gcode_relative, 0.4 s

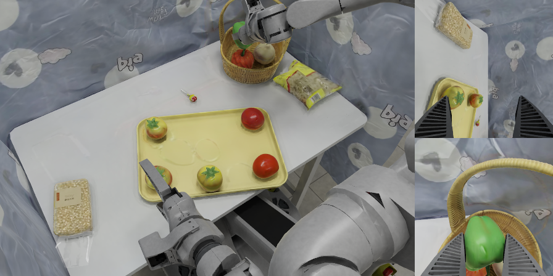R 723 -302 151, 69 -34 -64, -28 -94 20, 74. L 361 248 185, 93 -3 -38, 38 0 93, 119. Camera -46 379 906, 50 -34 -80, -56 -83 0

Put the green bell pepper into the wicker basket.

T1 G91 G1 X23.5 Y-33.7 Z-36.1 A-1.1 B-1.6 C-6.3 S68.8
